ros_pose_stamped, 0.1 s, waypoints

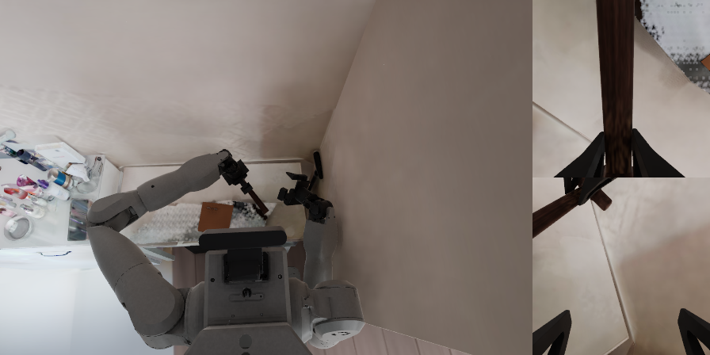R 456 -139 207, 68 54 -49, 71 -29 64, 82. L 513 49 119, 1 -20 -98, -54 82 -17, 21. Camera 42 -43 1343, 36 -1 -93, -4 -100 0
right_pose: {position: {x: 0.4561, y: -0.1395, z: 0.2071}, orientation: {x: 0.629, y: 0.593, z: 0.501, w: 0.040}}
right_gripper: {position: 0.0821}
left_pose: {position: {x: 0.5134, y: 0.0491, z: 0.1195}, orientation: {x: 0.282, y: -0.954, z: 0.098, w: 0.022}}
left_gripper: {position: 0.0212}

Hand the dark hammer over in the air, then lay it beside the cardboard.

right_pose: {position: {x: 0.4567, y: -0.1113, z: 0.2351}, orientation: {x: 0.612, y: 0.568, z: 0.548, w: -0.043}}
right_gripper: {position: 0.0813}
left_pose: {position: {x: 0.5296, y: 0.0650, z: 0.1673}, orientation: {x: 0.361, y: -0.922, z: 0.137, w: -0.034}}
left_gripper: {position: 0.0000}
